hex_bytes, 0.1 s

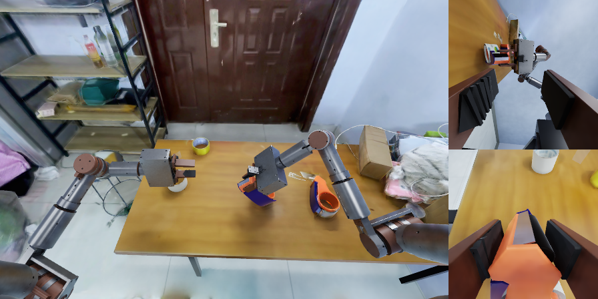R 85 594 402, -64 77 0, 2 1 100, 43. L -108 504 397, 100 6 5, 6 -100 0, 45. Base. Head 0 46. Camera 714, 0 72 69, 100 0 0

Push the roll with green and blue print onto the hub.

8297FB8958016F57F9FFF8008008008008008005E7800800800800800
